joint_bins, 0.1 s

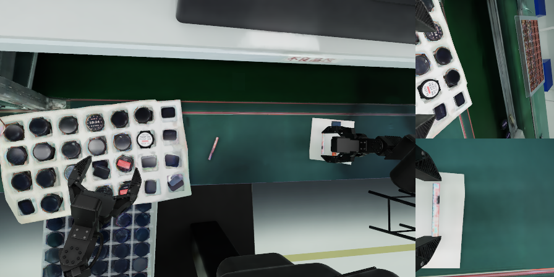R joints -92 -86 129 -119 -13 29 42, 300 -368 25, 1 14 -99, 100 -5 0, 80. L joints 57 8 45 -161 23 48 -35, 265 328 207, 78 -22 -59, -28 -96 -1, 108. Camera 303 212 895, 2 -17 -99, -1 -99 17

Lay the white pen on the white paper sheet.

129 130 129 130 127 127 125 183 128 128 128 128 128 128 128 255
